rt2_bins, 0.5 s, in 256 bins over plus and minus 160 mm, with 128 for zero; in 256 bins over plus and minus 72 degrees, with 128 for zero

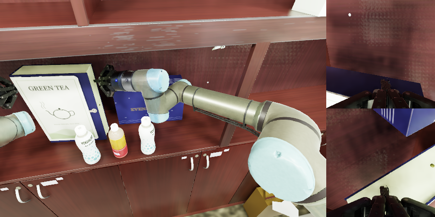R 705 393 321, 60 75 -27, -53 12 -84, 0. L 714 693 322, 92 -26 -30, 31 0 95, 1. Camera 49 247 688, 75 -15 -64, -19 -98 1

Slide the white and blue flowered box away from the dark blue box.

0 128 127 122 128 128 128 254 128 129 122 128 128 128 254
